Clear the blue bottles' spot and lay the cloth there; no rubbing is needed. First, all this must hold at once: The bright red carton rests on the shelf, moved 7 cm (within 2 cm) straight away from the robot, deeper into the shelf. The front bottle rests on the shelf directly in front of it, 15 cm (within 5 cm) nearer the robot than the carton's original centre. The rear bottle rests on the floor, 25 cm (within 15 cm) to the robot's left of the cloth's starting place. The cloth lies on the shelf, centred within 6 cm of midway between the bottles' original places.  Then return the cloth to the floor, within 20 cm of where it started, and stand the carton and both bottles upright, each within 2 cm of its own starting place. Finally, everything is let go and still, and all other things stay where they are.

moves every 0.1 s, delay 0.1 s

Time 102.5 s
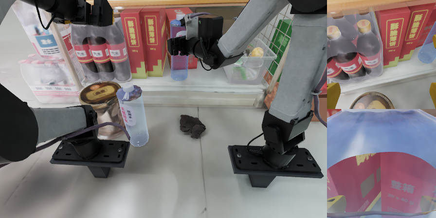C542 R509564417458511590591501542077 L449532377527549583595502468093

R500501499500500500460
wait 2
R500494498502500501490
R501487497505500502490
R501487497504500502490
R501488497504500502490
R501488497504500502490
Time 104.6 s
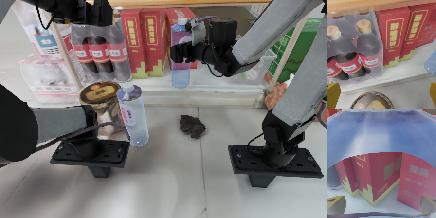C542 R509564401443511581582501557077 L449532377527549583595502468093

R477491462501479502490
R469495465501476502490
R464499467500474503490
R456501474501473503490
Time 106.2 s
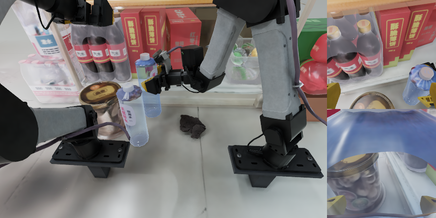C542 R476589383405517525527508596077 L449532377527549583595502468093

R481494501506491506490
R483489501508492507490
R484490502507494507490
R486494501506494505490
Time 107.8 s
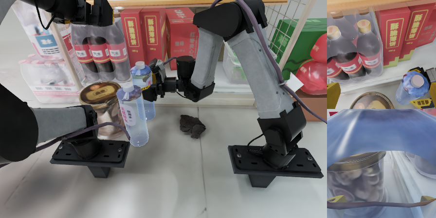C542 R471595383402509517517502599077 L449532377527549583595502468093

R497508501
R498508500497500498490
R499508499497501498490
R500507499
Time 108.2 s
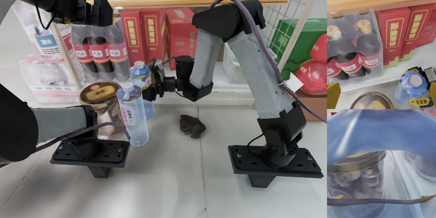C542 R470595384402508515516501599077 L449532377527549583595502468093

R500507498
R500507498
R500507498
R500507498
R501507498
R501506498
R501506498
R501506498
R501506498
R501506498
R501506498
R501506498
R501506498
R501506498
R501506498498500499518
R501506498498500499518
R501506498498500499516
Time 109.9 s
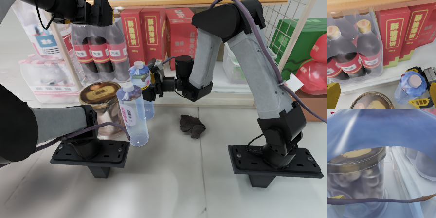C542 R469596384402510515516503599085 L449532377527549583595502468093

R502496501
R503494502
R502494502
R502495501
R502495501
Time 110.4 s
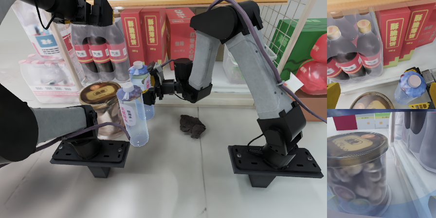C542 R469598383402511515515504599093 L449532377527549583595502468093

R517493498501501498500
R530490495500501494500
R529487497501501495500
R530477498505500497500
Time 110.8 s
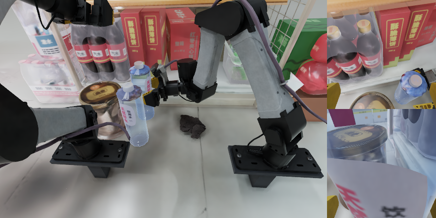C542 R475599382403517517519509598093 L449532377527549583595502468093

R534479495505499496500
R530481494505498496500
R530475497508501499489
R532473497507504501489
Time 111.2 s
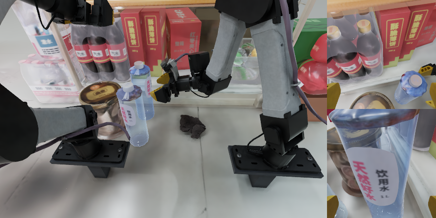C542 R485595381405523520522508597091 L449532377527549583595502468093

R537473497505507501495
R538472499505509502489
R538472499505510502489
R538473500504511502494
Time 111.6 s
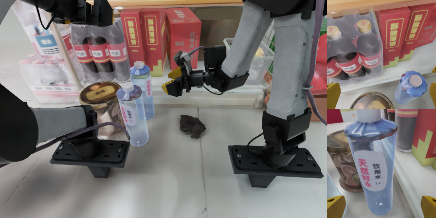C542 R497588381407521530532505595076 L449532377527549583595502468093

R539473502503511502489
R540474502502512501489
R540475502502512502494
R539475500503512502488 L514505502502500499500
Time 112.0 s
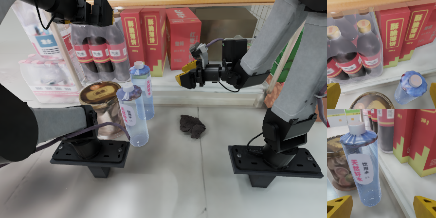C542 R510580381412519543544503590062 L449532377527549583595502468093

R538477500502512502489 L528510505505499499500
R538477499502512502495 L534517506504496498500
R525482499502507501500 L515516504500490498500
R525484502502506502487 L509517508500486498500
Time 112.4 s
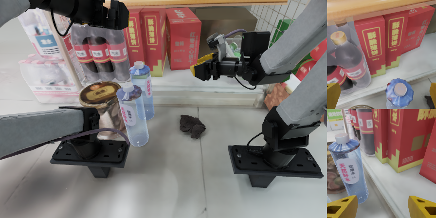C542 R522573383419517556557502582052 L461533377536543583591503459093

R528484505501507502487 L515515510504487498500
R534480507502509502493 L524519510505489498500
R522482503503505502500 L510517508502488499500
R516483514504502502486 L509518510501487500500
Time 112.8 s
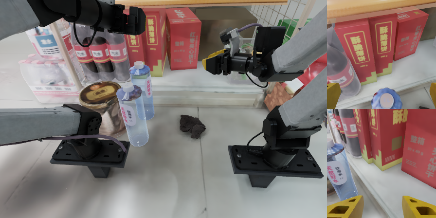C542 R532570385426516565566504575039 L471537379535537586592502461093

R514485525503501503486 L517516511504488499500
R517484535504502503493 L527520511505490499500
R512486526504500503500 L513520508502490501500
R508489527503499503489 L511520510502489501500
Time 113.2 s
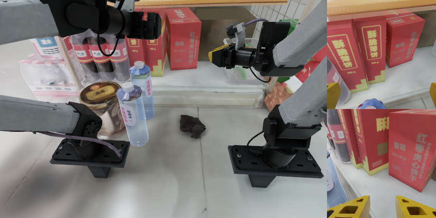C542 R538567393429513569570503572025 L481541382532532589594502465093

R506490533503498503489 L517518512505490500500
R508490542504499503494 L525521513506491500500
R507492530503499502500 L513522508503492502500
R507493529503499502492 L512525510503492503500
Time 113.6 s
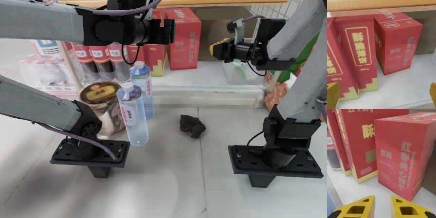C542 R540566403429510570570504571014 L491545387528526592595502470093

R507491534504498502492 L516519513506492500500
R509492542504499503500 L523526516506493502500
R507493529503499502500 L512527510502494505500
R502494529502499502496 L511526511503494505500
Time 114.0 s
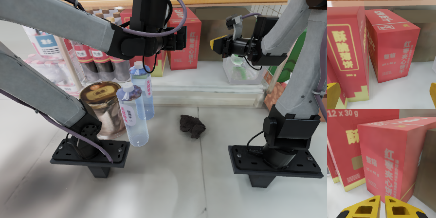C542 R541566414429507570570503571003 L499550392525519595597501474093

R498493534 L515522515506494502500
R495495542 L522530518506494504500
R496495530 L513528511503495507500
R495496516 L511521516503495506500
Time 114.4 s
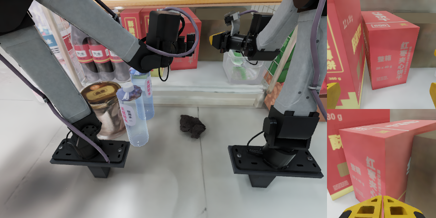C542 R542565425429505570570504571000 L506558397522512597598501478093

R497497507 L513512525505495502500
R498497506 L516515530505496502500
R498498506 L510512523503496503500
R498497506 L504506522502497503500
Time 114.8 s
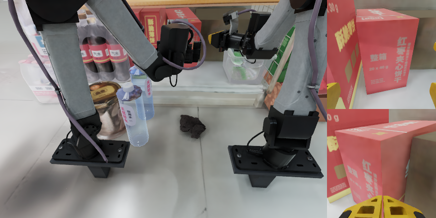C542 R541565427428504570570504571000 L512564403519508598598503481093

R498498504 L502500523
R498499502 L501500524
L502502521
L504502517
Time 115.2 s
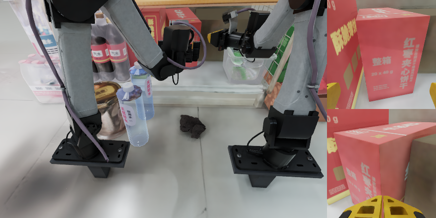C542 R541564428428504569569503572000 L512565410515507599599505484093

L505500515
L504500513
L504500513
L503501513
